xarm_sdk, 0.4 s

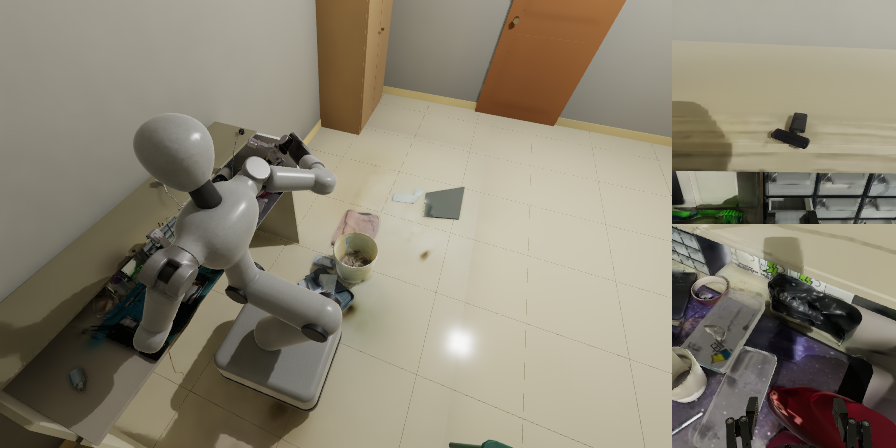R 257 -537 159, 71 38 -59, 48 -88 1, 69. L 451 6 68, 95 -5 -30, -3 -100 7, 31. Camera -610 515 1236, 24 -61 -75, -93 -36 0
right.set_servo_cartesian([256.6, -537.1, 159.5, 179.2, -54.1, 29.2])
right.set_gripper_position(850)
left.set_servo_cartesian([450.6, 6.4, 68.4, 167.6, -71.8, 9.8])
left.set_gripper_position(377)

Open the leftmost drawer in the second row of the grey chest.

left.set_servo_cartesian([429.9, 7.2, 67.4, 167.6, -71.7, 9.6])
left.set_gripper_position(271)
